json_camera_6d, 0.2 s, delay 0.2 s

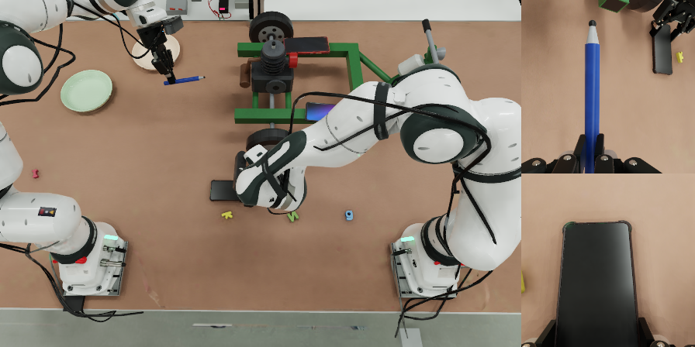R -62 61 1078, -47 33 82, 3 -92 39, 75. L -298 -315 1037, 26 79 55, -5 58 -81, 12. Camera 1026, 0 -38 -92
{"right": {"position": [-0.062, 0.061, 1.078], "rotation": [-0.885, -0.205, -0.419, 0.029, -0.921, 0.388], "gripper": 0.075}, "left": {"position": [-0.298, -0.315, 1.037], "rotation": [0.964, -0.189, -0.189, -0.047, 0.578, -0.815], "gripper": 0.012}}

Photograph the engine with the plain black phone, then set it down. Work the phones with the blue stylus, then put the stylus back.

{"right": {"position": [-0.060, 0.063, 1.074], "rotation": [-0.887, -0.192, -0.421, 0.017, -0.923, 0.386], "gripper": 0.060}, "left": {"position": [-0.297, -0.316, 1.038], "rotation": [0.964, -0.187, -0.190, -0.048, 0.577, -0.815], "gripper": 0.000}}
